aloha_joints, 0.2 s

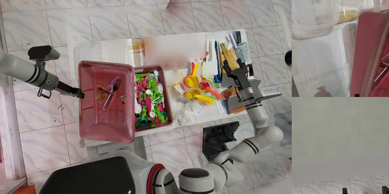R joints -12 86 -35 -61 -78 -68 106, 344 -618 298, 96 -2 -29, -2 -100 1, 63. L joints -74 -79 140 52 56 85 -192, 311 68 206, -32 -40 -86, -22 -85 48, 7. Camera 232 -88 866, 4 -18 -98, -18 -97 17
[-1.287, -1.372, 2.450, 0.912, 0.985, 1.484, -3.354, 0.11, -0.203, 1.502, -0.619, -1.062, -1.354, -1.191, 1.853, 1.00]

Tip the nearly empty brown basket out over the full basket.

[-1.295, -1.411, 2.500, 0.850, 1.004, 1.539, -3.370, 0.00, -0.203, 1.502, -0.619, -1.062, -1.354, -1.191, 1.853, 1.00]
